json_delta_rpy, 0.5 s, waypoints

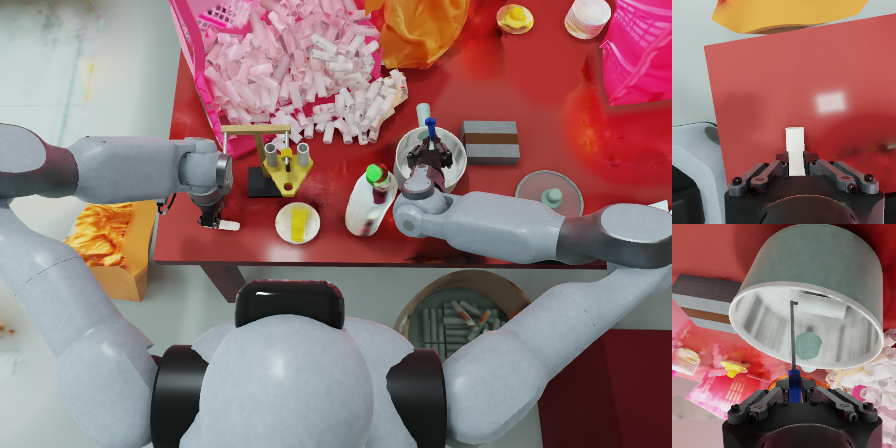R 579 -260 134, 82 -21 -53, 7 96 -27, 14. L 416 228 15, 1 7 -100, 99 -13 0, 16. Camera -39 -33 1208, 36 -1 -93, 0 -100 1

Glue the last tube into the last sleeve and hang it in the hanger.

{"right": {"position": {"x": -1.3, "y": -7.1, "z": 11.7}, "rotation": {"roll": 5.5, "pitch": -0.4, "yaw": 0.2}, "grip": 0.00}, "left": {"position": {"x": 0.1, "y": -0.3, "z": 19.9}, "rotation": {"roll": 0.0, "pitch": -0.1, "yaw": -0.1}, "grip": 0.00}}
